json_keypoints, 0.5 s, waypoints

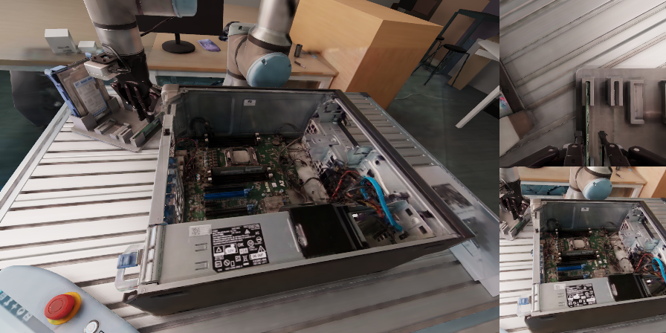R 192 -303 57, 2 1 -100, -47 -88 -2, 18. Camera 693 -158 410, -63 23 -75, 20 97 13
{"arm": {"points": [190.5, -304.1, 177.4, 201.4, -286.2, 57.7, 183.3, -319.9, 57.1]}}

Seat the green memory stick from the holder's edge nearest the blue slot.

{"arm": {"points": [190.8, -302.4, 153.4, 201.7, -284.7, 33.7, 183.5, -318.0, 33.1]}}
